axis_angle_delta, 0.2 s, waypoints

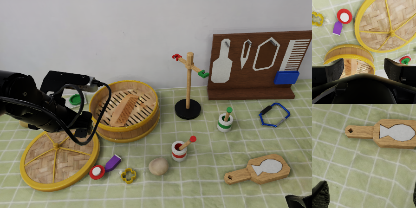R 169 -212 170, 56 19 -81, 30 -95 -2, 75. L 353 239 156, 46 -2 -89, 20 98 8, 79. Camera 18 20 539, 71 4 -70, -1 -100 -7

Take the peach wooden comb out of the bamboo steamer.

right position: 0.0 0.0 0.0; rotation: -0.85 0.50 0.16 0.2; gripper: 7.5
left position: 3.0 -1.9 -0.4; rotation: -0.15 0.90 -0.40 3.0; gripper: 7.8
